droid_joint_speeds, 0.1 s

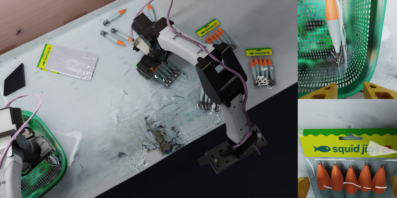R joints 12 125 93 -59 -3 -10, 399 -217 22, -1 4 -100, 38 -92 -4, 94. L joints -12 93 79 -77 3 -24, 272 242 147, -3 -5 -100, 20 -98 4, 29. Camera 58 3 1059, 22 -12 -97, -49 -87 0

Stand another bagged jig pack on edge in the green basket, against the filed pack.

[0.04, -0.02, -0.04, 0.05, 0.06, 0.04, 0.00, -0.04, -0.02, 0.09, -0.06, 0.15, 0.00, 0.69]
